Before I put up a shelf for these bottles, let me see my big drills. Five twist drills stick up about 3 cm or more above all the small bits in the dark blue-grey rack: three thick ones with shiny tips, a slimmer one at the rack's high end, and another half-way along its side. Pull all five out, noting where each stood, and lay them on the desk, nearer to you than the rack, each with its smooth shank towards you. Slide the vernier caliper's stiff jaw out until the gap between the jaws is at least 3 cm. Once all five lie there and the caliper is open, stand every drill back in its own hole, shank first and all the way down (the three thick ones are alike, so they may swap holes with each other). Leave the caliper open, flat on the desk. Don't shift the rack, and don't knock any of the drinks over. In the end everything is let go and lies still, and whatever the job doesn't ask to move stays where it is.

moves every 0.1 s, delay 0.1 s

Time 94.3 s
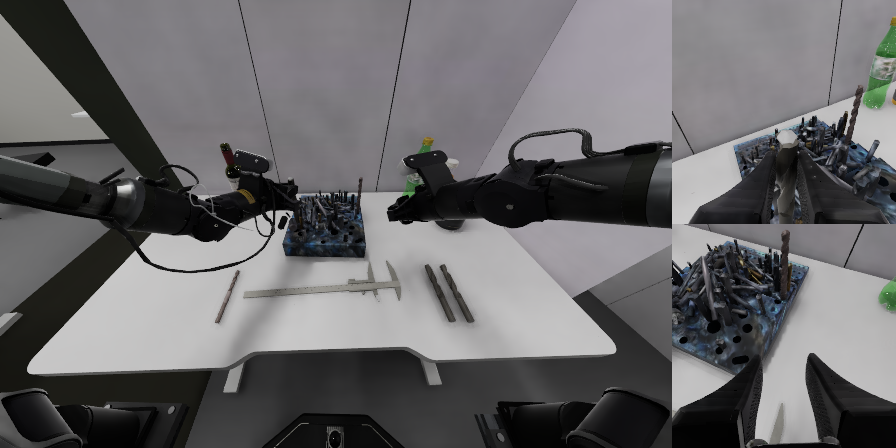C543 R535569335471566569592500539032 L472564353543530585589504455015

L502482501
L501488500
L500494499498500500490
L499499498
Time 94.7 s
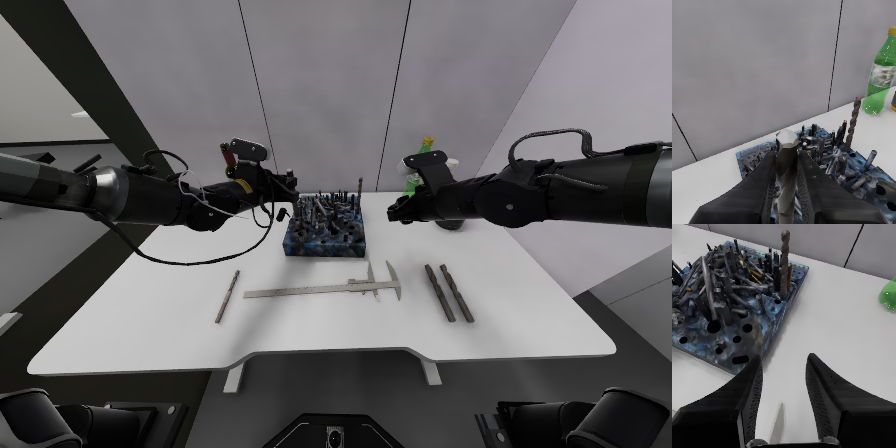C543 R535569335471566569592500539032 L472560353542530585589504454015

L498500498497499500490
L498499498497499500490
L498499498497499500490
L498499498
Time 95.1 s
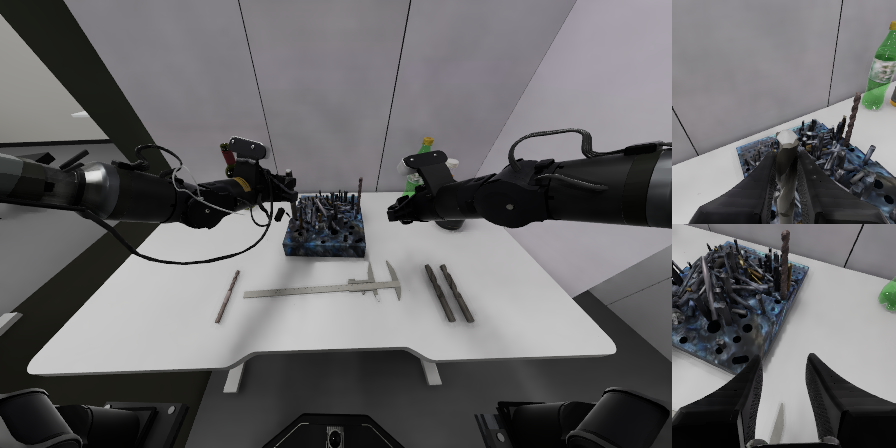C543 R535569335471566569592500539032 L472560352542533585589504455015

L498499499498499500490
L498499500
hold
hold
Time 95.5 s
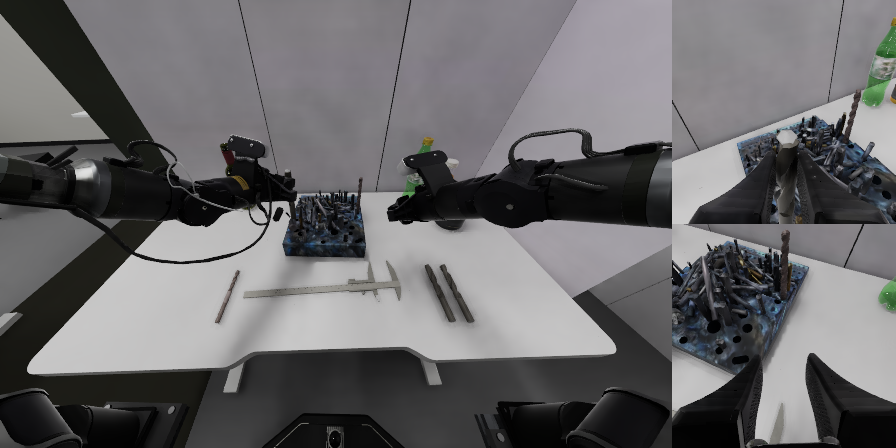C543 R535569335471566569592500539032 L471560352541535584589503455015

hold
L499498501
hold
hold
hold
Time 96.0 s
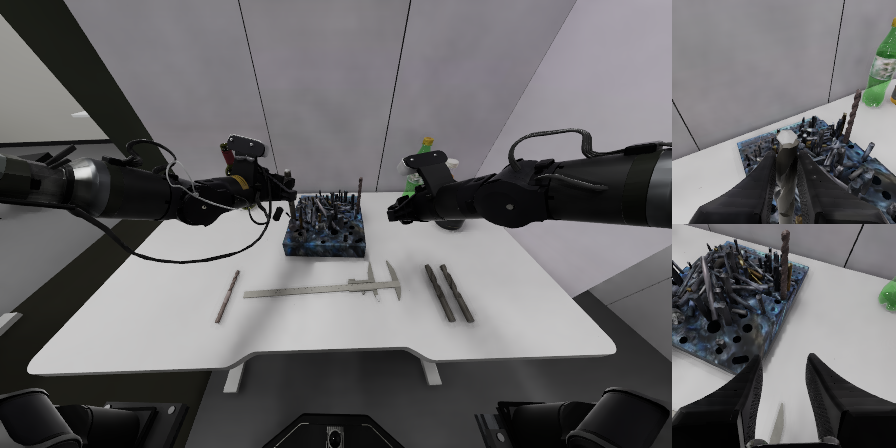C543 R535569335471566569592500539032 L471560352541535584589503455015

hold
L501505501496500501490
L501510503492500502490
L502515503491500503490
L502520503492500503490
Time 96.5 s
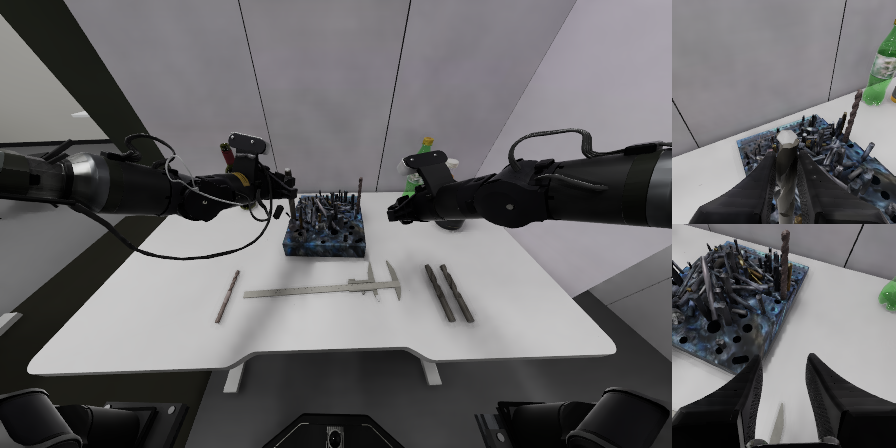C543 R535569335471566569592500539032 L471560352541539583590501456015

L502519501495501503490
L502519500496501502490
L501517500
L501517500
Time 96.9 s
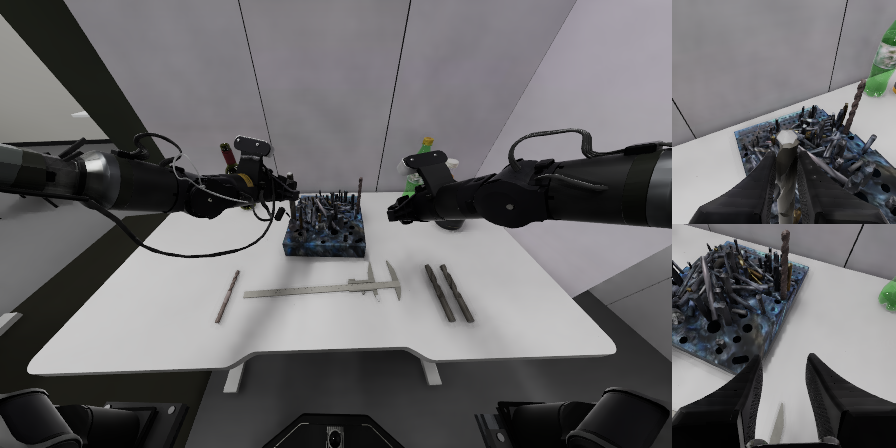C543 R535569335471566569592500539032 L472564353540543581590500455015

L501515500
L500515499
L500517499
L500517498
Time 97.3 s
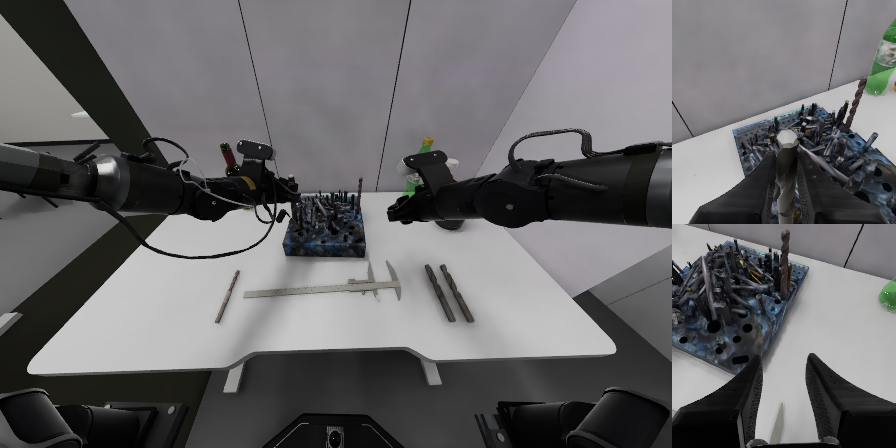C543 R535569335471566569592500539032 L472565353540542581589500455015

L499515498
L499513498
L499511498
L499512498
